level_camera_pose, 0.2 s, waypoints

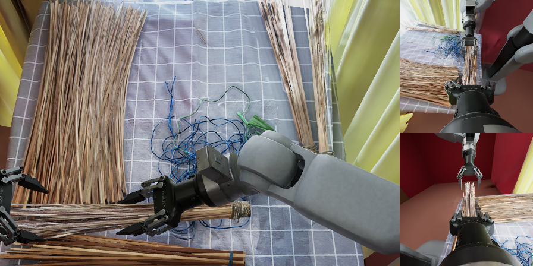R -143 893 268, -87 47 -16, -10 14 98, 51. L -268 858 263, 58 81 -4, 12 -13 -98, 90. Camera 995, 0 90 44, 100 0 0
R464723317413547484490514598051 L433714316558581496512487402090

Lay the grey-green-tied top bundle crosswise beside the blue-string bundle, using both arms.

R464723317413547484490514598010 L438721315558581495511487402081
